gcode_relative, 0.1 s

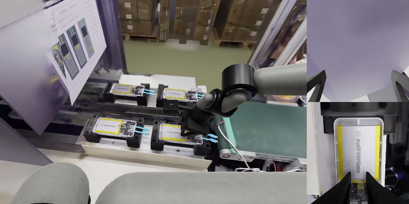R 342 -49 239, 4 31 -95, 99 -14 0, 21. L 162 463 503, 91 25 -32, -34 3 -94, 89. Base. Camera 62 59 676, 69 -1 -72, 0 -100 1

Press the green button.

T1 G91 G1 X-4.6 Y-0.4 Z10.0 A0.2 B0.0 C1.2 S21.6
